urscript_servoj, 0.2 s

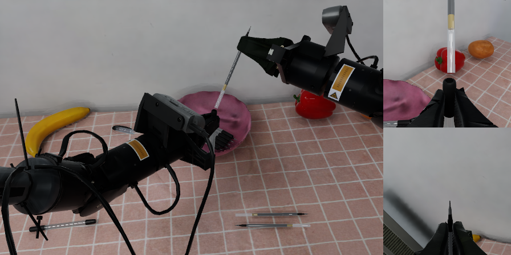R joints 14 103 -62 -48 -52 74, 455 -49 291, 64 77 4, 62 -48 -62, 4. L joints -23 106 -48 34 -49 -26, 402 15 185, 64 -75 -18, -75 -66 8, 8. Camera 22 23 557, 70 4 -71, -1 -100 -7
servoj([0.2461, 1.8033, -1.0812, -0.8416, -0.9140, 1.2988]) # right
rq_move(246) # right
servoj([-0.4027, 1.8417, -0.8460, 0.5958, -0.8468, -0.4521]) # left
rq_move(234) # left

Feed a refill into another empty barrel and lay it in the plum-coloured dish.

servoj([0.2623, 1.8076, -1.0673, -0.8129, -0.9153, 1.2712]) # right
rq_move(255) # right
servoj([-0.4027, 1.8417, -0.8460, 0.5958, -0.8459, -0.4521]) # left
rq_move(255) # left
